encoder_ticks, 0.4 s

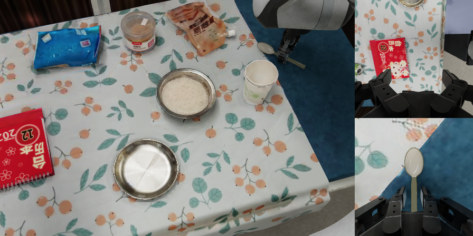R joints -15 31 -1 -120 2 151 -108, 555 -410 22, 0 0 -100, 72 -70 -1, 26. L joints 0 -41 -1 -154 0 113 45, 327 244 309, -1 2 -100, -100 2 1, 85. Camera 6 25 814, 47 -13 -87, -25 -97 1
1883,2402,2032,681,2071,3766,816,26,2044,1582,2039,297,2051,3330,2561,85

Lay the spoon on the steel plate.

1880,2404,2034,685,2068,3765,811,0,2044,1582,2039,297,2051,3330,2561,85
